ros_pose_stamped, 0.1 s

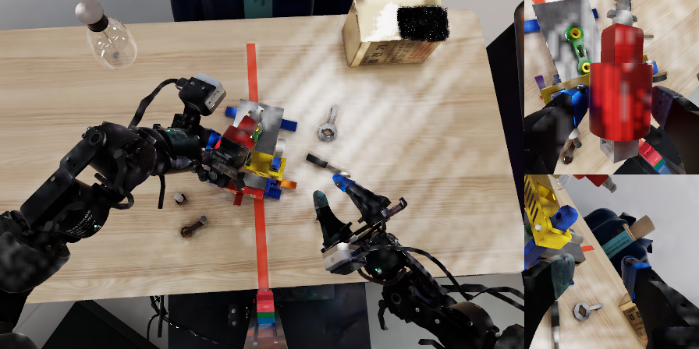R 255 -109 190, 84 54 -1, 36 -56 75, 38. L 319 32 212, 25 -58 -77, -56 -74 38, 50. Camera 154 1 750, 22 -2 -98, -5 -100 1
right_pose: {position: {x: 0.2553, y: -0.1093, z: 0.1904}, orientation: {x: 0.542, y: 0.460, z: 0.697, w: 0.097}}
right_gripper: {position: 0.0381}
left_pose: {position: {x: 0.3191, y: 0.0319, z: 0.2122}, orientation: {x: 0.909, y: -0.246, z: 0.209, w: 0.264}}
left_gripper: {position: 0.0500}

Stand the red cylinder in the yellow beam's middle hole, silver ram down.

right_pose: {position: {x: 0.2559, y: -0.1055, z: 0.1954}, orientation: {x: 0.533, y: 0.461, z: 0.695, w: 0.143}}
right_gripper: {position: 0.0379}
left_pose: {position: {x: 0.3354, y: -0.0022, z: 0.2197}, orientation: {x: 0.921, y: -0.219, z: 0.186, w: 0.262}}
left_gripper: {position: 0.0088}
